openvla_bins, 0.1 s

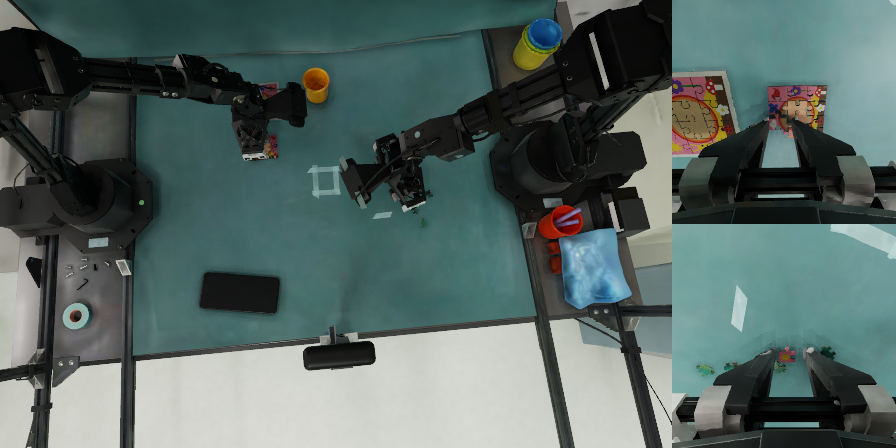R 126 -85 882, -1 22 98, -39 -90 19, 27. L -174 -193 908, 1 21 98, 10 97 -21, 23. Camera 861, -1 -21 -98

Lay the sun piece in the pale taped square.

128 128 128 128 128 128 106 128 128 128 128 128 128 71
